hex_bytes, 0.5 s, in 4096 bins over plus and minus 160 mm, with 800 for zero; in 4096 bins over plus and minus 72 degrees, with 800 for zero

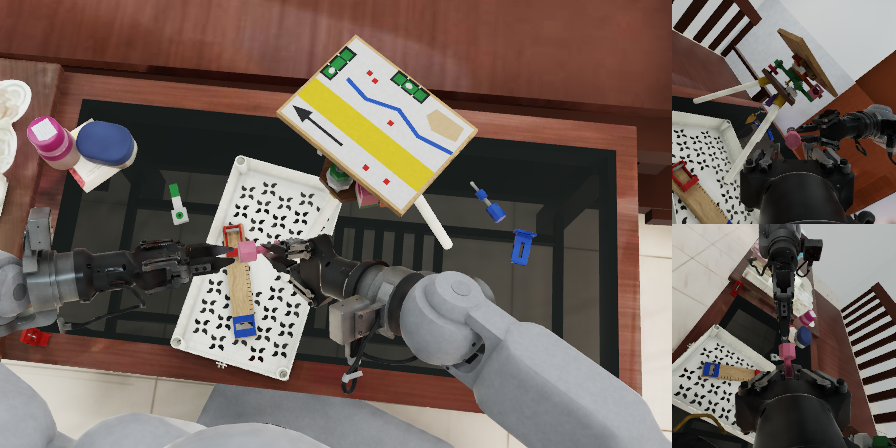R -93 969 254, -71 57 41, -4 -62 79, 10. L -147 966 246, 96 19 19, 27 -76 -60, 35. Camera 1193, 0 96 29, 100 0 0

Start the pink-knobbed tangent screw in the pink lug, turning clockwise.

800800800800800800FFF8058078BF8008008009AB
